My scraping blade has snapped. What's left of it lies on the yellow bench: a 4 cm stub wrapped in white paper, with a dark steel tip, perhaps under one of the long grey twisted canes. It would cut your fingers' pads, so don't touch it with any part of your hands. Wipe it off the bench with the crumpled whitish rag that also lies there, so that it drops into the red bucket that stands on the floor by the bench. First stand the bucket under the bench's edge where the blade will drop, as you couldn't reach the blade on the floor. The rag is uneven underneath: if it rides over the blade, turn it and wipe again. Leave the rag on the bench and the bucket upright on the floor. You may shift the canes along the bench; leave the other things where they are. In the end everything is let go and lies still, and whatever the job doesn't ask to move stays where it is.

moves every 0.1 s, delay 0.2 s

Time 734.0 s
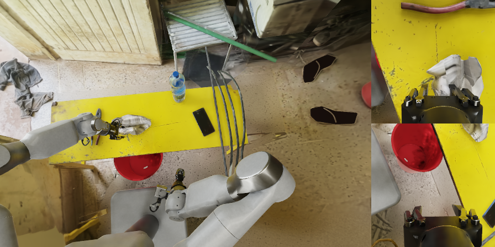C575 R489773259497593537525465590067e552639253 L416790317526596509505489599040e353655261

hold
hold
hold
hold
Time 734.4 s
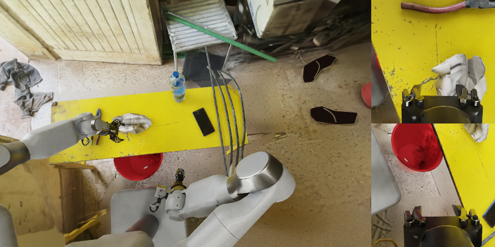C575 R489773259497593537525465590067e552639253 L416790317526596509505489599070e353654261

L498491499
L495482499
L490469497
L488462494
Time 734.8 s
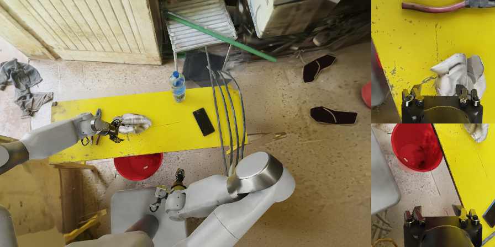C575 R489773259497593537525465590067e552639253 L416788316526596509505489599070e352652261

L485460486501500500500
L482461478503500500500
L479467469504500500500
L480471463505501500500
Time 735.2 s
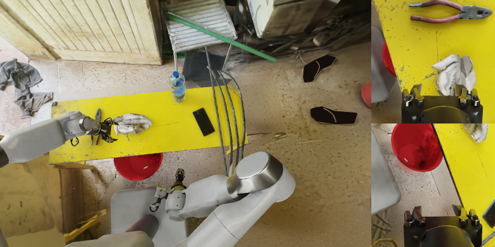C575 R489773259497593537525465590067e552639253 L412775314526596510505489599070e346643257

L483477464504501500500
L486480468503500500500
L489486477
L492490483501500500500
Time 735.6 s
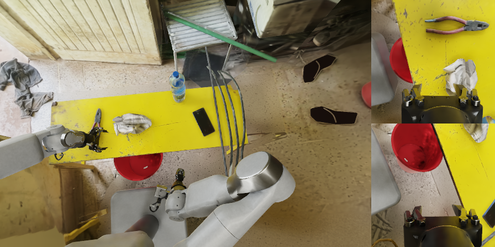C575 R489773259497593537525465590067e552639253 L403762301526595517505481598070e331632244

L496495492
L498499497
hold
hold
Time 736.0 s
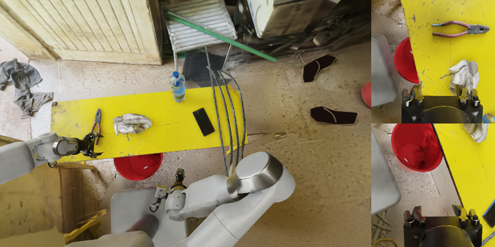C575 R489773259497593537525465590067e552639253 L400759296526595518505480598070e326629238

hold
hold
hold
hold
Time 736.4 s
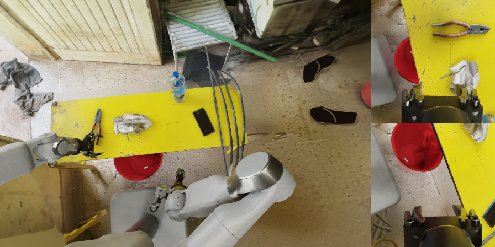C575 R489773259497593537525465590067e552639253 L400759295526595518505480598070e326629238

hold
hold
hold
hold
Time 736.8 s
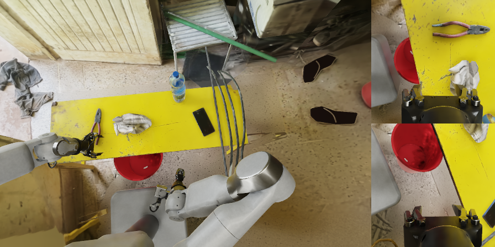C575 R489773259497593537525465590067e552639253 L400759295526595519505480598070e326629238

hold
hold
hold
hold
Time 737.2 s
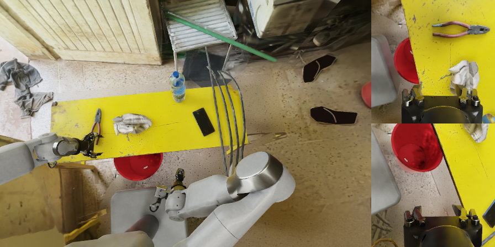C575 R489773259497593537525465590067e552639253 L400759295526595519505480598070e326629238

done
